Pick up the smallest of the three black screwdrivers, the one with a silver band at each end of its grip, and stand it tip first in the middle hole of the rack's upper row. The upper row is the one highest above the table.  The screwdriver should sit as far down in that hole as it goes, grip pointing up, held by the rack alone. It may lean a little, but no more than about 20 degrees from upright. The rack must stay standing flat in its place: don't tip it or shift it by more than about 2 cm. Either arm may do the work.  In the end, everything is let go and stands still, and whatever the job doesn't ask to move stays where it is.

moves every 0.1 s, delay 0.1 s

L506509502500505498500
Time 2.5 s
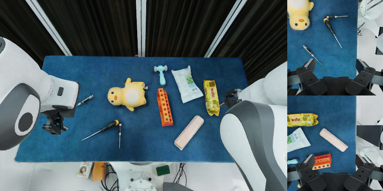C567 R566632284500600503493503400085e557550163 L438635288499600499496499400085e433550171

L511518504500509497500
L517529507499512495492
L519531509499515494492
L514522507500511495495
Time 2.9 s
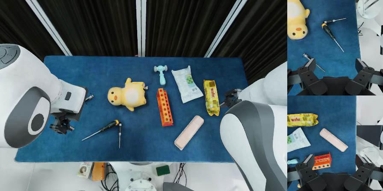C567 R566632284500600503493503400085e557550163 L443643289504600497481498402079e431548175

L514521506499511495495
L516524505499515495495
L514521506499510496495
L513523506499510496495
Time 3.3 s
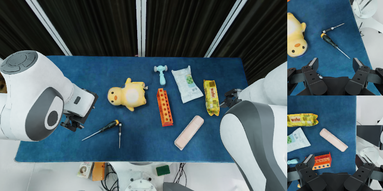C567 R566632284500600503493503400085e557550163 L449653292510599495464499407071e429545185

L516522505498516494495
L512519504498510496500
L512520507498510497495
L514519505498515495495
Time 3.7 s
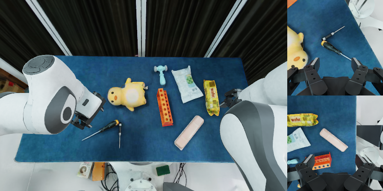C567 R566632284500600503493503400085e557550163 L454662293514599490448499415065e430542197

L518528505495517494492
L517530508495517495500
L516524508496518495492
L516522505496518495495
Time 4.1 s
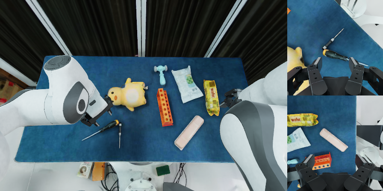C567 R566632284500600503493503400085e557550163 L461672295517597481428499431056e433542212

L514523504495517495491
L514523504494517496495
L513520505494518496492
L512519503494518497495
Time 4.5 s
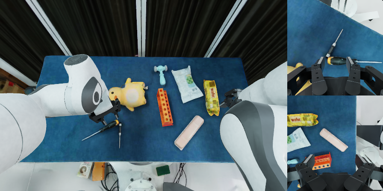C567 R566632284500600503493503400085e557550163 L466682296516594469412500452046e439544227

L511518503494517497490
L511518502494517498495
L506510502496510499500
L505509502496510500500
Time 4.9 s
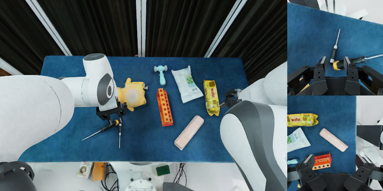C567 R566632284500600503493503400085e557550163 L470690297511590458403500475036e446549239

L504508500496512499500
L506510501496511500500
L505510502498507500500
L502506500498505500500
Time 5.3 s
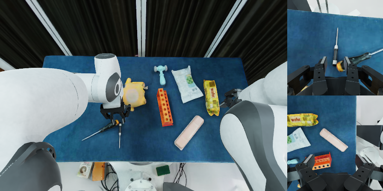C567 R566632284500600503493503400085e557550163 L472693297505588453401500489036e449552245

L502506500498504500500
L504507500498504500500
L504507501499504500500
L503506500499504500500
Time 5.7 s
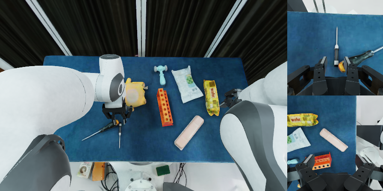C567 R566632284500600503493503400085e557550163 L473696297503587451400500495036e451554247

L502504501
L501502500
hold
hold
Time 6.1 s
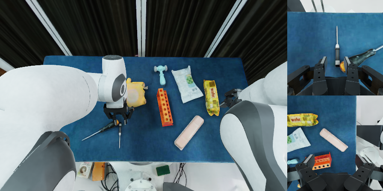C567 R566632284500600503493503400085e557550163 L474697297501587450400500498036e452555249

hold
L500501498
L499502496
L499503494
L500503495
L501503495500500500493
L501504495500499500493
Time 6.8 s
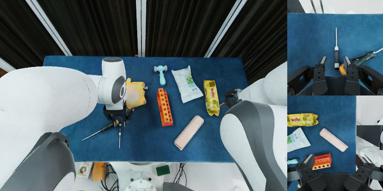C567 R566632284500600503493503400085e557550163 L474698295501586450400500498035e452555248

L500505495500499500492
L500505495
L501504496
L502504496
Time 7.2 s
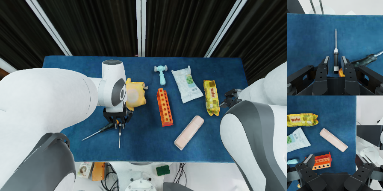C567 R566632284500600503493503400085e557550163 L473700293501586450400500497026e452555248

L501505496
L501506496
L501506497
L501506497
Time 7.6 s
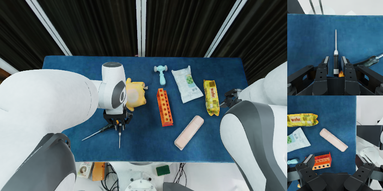C567 R566632284500600503493503400085e557550163 L473701291501586450400500497026e452555248

L501506497
L501507497
L502507498
L501507499
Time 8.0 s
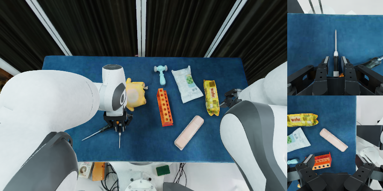C567 R566632284500600503493503400085e557550163 L473703290501586450400500497026e452556249

L501507499
L501507499
L501507499
L501507499
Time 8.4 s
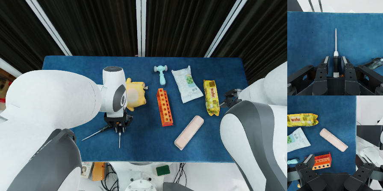C567 R566632284500600503493503400085e557550163 L473705290501586450400500497026e453557250

L500500500
hold
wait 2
L500500500500500500474
L500499500500500500474
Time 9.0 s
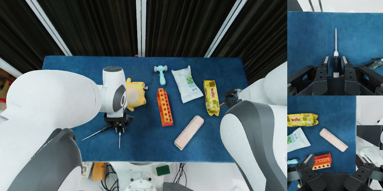C567 R566632284500600503493503400085e557550163 L473705290501586450400500497022e453557250

L500500500500500500478
L500500500500500500487
L500500500500500500488
L500500500500500500488
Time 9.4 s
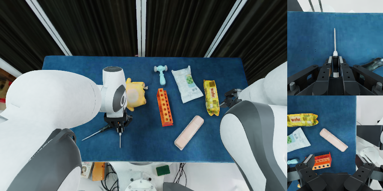C567 R566632284500600503493503400085e557550163 L473705290501586450400500497012e453556249

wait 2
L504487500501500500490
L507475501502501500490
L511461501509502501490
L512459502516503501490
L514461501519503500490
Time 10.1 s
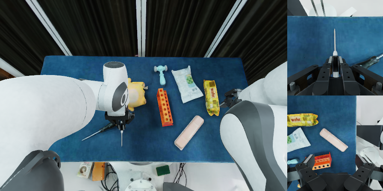C567 R566632284500600503493503400085e557550163 L477694291500591458400500499007e449551241

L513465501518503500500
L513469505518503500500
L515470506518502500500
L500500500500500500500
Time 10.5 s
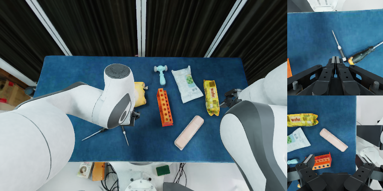C567 R566632284500600503493503400085e557550163 L483679294500599484400500504001e443543222

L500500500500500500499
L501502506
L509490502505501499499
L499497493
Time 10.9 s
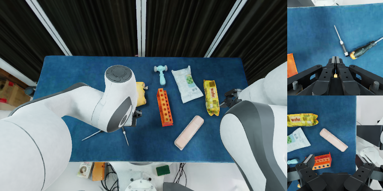C567 R566632284500600503493503400085e557550163 L485677294500599488400500505001e441543220

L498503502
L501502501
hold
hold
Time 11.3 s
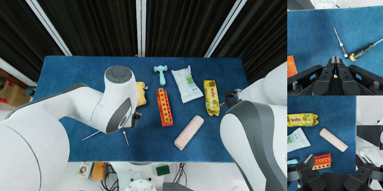C567 R566632284500600503493503400085e557550163 L484677294500599488400500505001e441543219

hold
hold
L495507502497496500514
L491513504494493500505
L486521507490491500512
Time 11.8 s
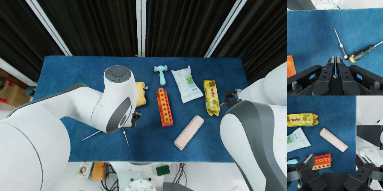C567 R566632284500600503493503400085e557550163 L483679294500599485400500501008e442543221

L487523507488489500500
L492514505492493500507
L494511504493494499509
L495510501491492498509
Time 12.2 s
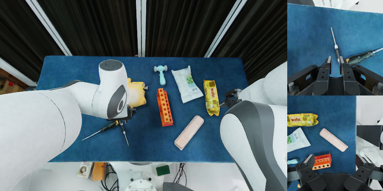C567 R566632284500600503493503400085e557550163 L478687296503596472401499488017e446546232

L492512503492493498506
L494512506493494499510
L498507501493493499510
L496507501493493498510
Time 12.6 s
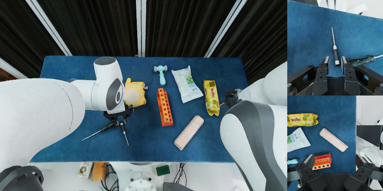C567 R566632284500600503493503400085e557550163 L476692296508592462403499477029e447549239

L495507503496495498500
L498505500496496498500
L499504500496496499500
L497506501495495499500
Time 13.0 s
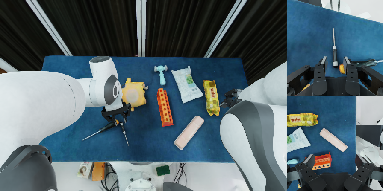C567 R566632284500600503493503400085e557550163 L475694297514589456405500470034e448552244

L496507501495495498500
L498504501497497498500
L499501501
L501498500
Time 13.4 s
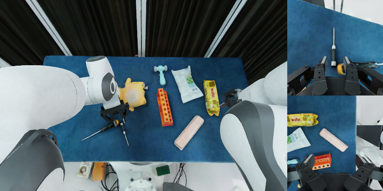C567 R566632284500600503493503400085e557550163 L473697297518586452407500464034e448554247

hold
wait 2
L501501498
L502503497
L503505496
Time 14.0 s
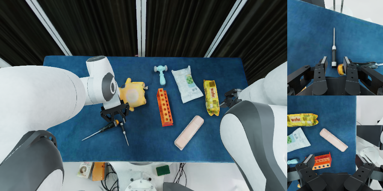C567 R566632284500600503493503400085e557550163 L474696297518586452407500465034e448554247

L503506497
L503506498500500501494
L502506498500500501494
L502506498501501500493
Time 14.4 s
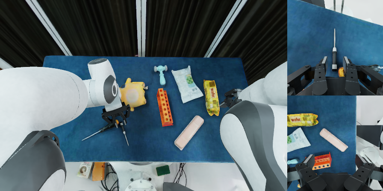C567 R566632284500600503493503400085e557550163 L475698295518586452407499464030e449554248

L502506498
L502506497
L502506497
L502506498
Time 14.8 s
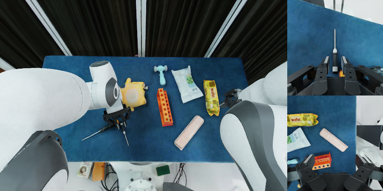C567 R566632284500600503493503400085e557550163 L475700294517586452406499465025e449554248

L502507499
L501507499
L501507499
L501507499
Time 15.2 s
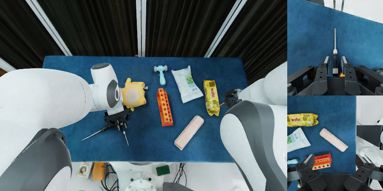C567 R566632284500600503493503400085e557550163 L476702293517586452406499465025e450555249

L501507499
L501507499
L501507500
L501506500
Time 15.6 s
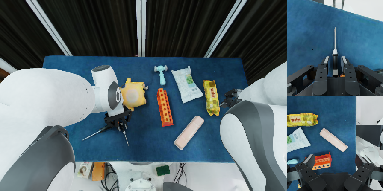C567 R566632284500600503493503400085e557550163 L476705292517586452406499465025e451556250

L500507500
L500507500
L501509500
L500500500
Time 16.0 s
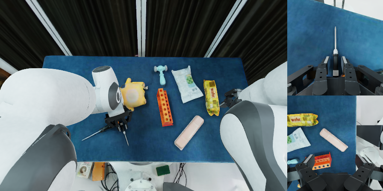C567 R566632284500600503493503400085e557550163 L476706292518586452406500465025e451557251

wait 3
L500500500500500500475
L500499500500500500475
L499500500500500500478
L499500500500500500488
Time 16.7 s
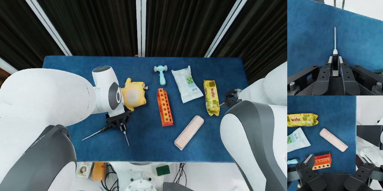C567 R566632284500600503493503400085e557550163 L477705292518586453406500465011e451556251

L499501500500500500490
L500500500500500500490
L500500500500500500490
hold
L502488502501501500490
L503475505502501501490
L506462507508504503490
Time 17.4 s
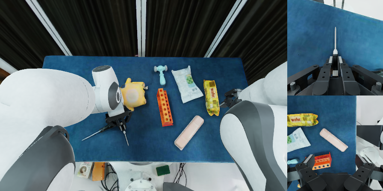C567 R566632284500600503493503400085e557550163 L477703293517587453406500466010e450555248

L508460507513507505490
L511464506516508505490
L511467508516508505490
L511469511516507504490
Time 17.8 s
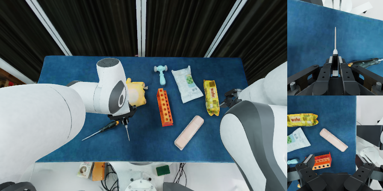C567 R566632284500600503493503400085e557550163 L481687297508595470403500476010e446547234

L513469511516508504490
L516472510516508503490
L516474511516507503490
L517477512516507502490
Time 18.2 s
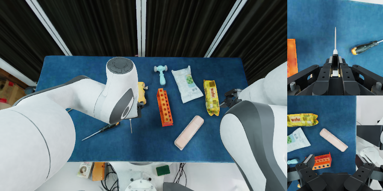C567 R566632284500600503493503400085e557550163 L488673303500600496401500489010e442543221

L517478513517508502490
L519480512517508501490
L519481511516507500490
L519483512516507499490
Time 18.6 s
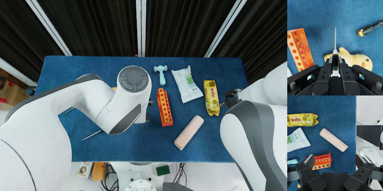C567 R566632284500600503493503400085e557550163 L495666308500598518400499500010e441542215

L519484513517507499490
L519487511517508499490
L519489510517508499490
L518490511517507498490
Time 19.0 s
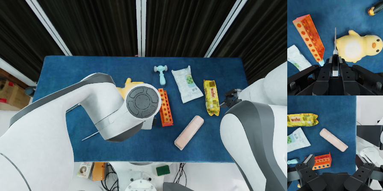C567 R566632284500600503493503400085e557550163 L504659313505591540401499513010e441542213

L518492511517507497490
L517495509514506497490
L511497507510504497490
L511496506510504497490
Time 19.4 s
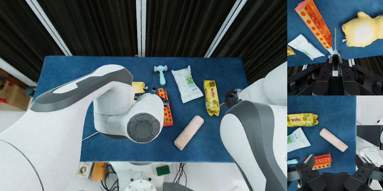C567 R566632284500600503493503400085e557550163 L511656316513581558403499523010e443542215

L508497504508503498490
L511498504509504497490
L508499504508503498490
L511498505512505496490
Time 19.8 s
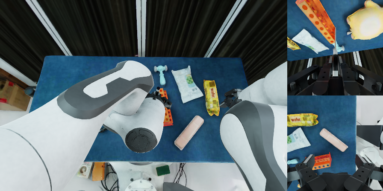C567 R566632284500600503493503400085e557550163 L515656317519573566404499529010e444543217

L514499504515507495490
L517500502516508493490
L512501501511505494490
L507501500506502497490
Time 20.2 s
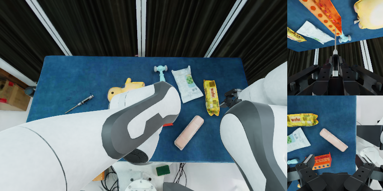C567 R566632284500600503493503400085e557550163 L521657318531557576408499538010e446543219

L503501500503501499490
L505501498504501498490
L506504497503501498490
L505503498504501498490
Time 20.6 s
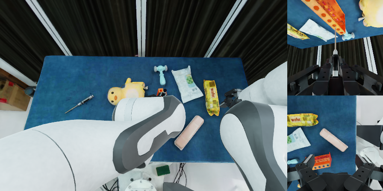C567 R566632284500600503493503400085e557550163 L522658317533554577408499540010e447543220

L506502499503502498490
L503500500503501498490
L502499500
L501498502
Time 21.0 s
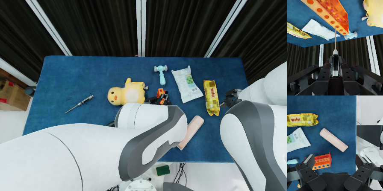C567 R566632284500600503493503400085e557550163 L523659316535551578409499542010e448544220

L501498501
L501498501
L501498501
hold
hold
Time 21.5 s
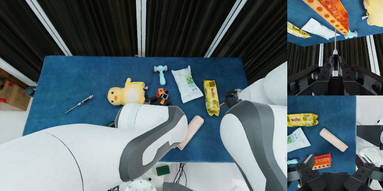C567 R566632284500600503493503400085e557550163 L524659316536550579409500541010e448544220

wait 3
L502503500
L505506499
L505510499
L504510500
L502509501
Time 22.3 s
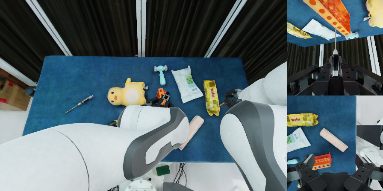C567 R566632284500600503493503400085e557550163 L525661316535550579409500541010e449544222

L502508500
L501508500
L501508500
L500508500
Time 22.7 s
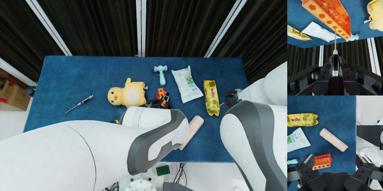C567 R566632284500600503493503400085e557550163 L525664316535550579409499541010e450545225

L501508500
L501511500
L501514500
L501519500
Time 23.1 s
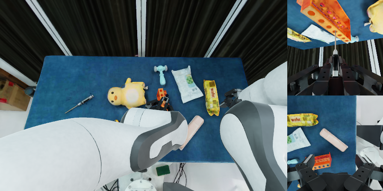C567 R566632284500600503493503400085e557550163 L525668316535550579409499541010e451546227

L501520500
L501514500
L501511500
L501510500
